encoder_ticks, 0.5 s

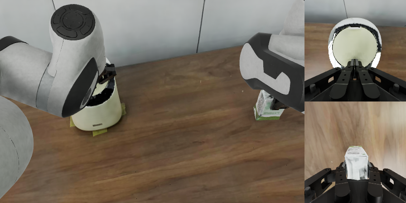R joints -7 -6 -9 -139 -1 133 40, 455 -382 123, -1 1 -100, -98 19 1, 37. L joints 14 4 -36 -126 13 142 -79, 553 39 163, 25 1 -97, 3 -100 0, 2. Camera 5 10 1006, 49 -11 -87, -21 -98 0
1971,1984,1944,472,2040,3557,2505,37,2206,2091,1633,613,2201,3664,1149,2

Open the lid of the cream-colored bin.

2031,1773,2019,258,2032,3562,2579,37,2205,2101,1635,613,2213,3671,1141,0
